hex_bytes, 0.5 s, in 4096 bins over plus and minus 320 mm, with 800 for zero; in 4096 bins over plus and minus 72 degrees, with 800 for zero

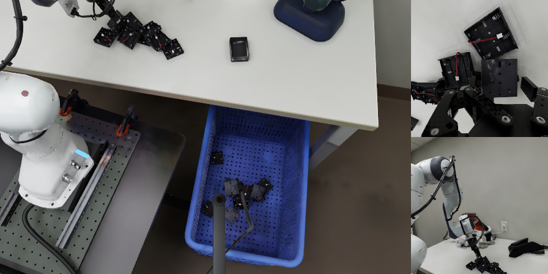R -307 793 770, 31 95 1, -56 17 81, 78. Camera 831, 0 92 39, 100 0 0

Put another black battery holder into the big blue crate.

8038008028008008001EB
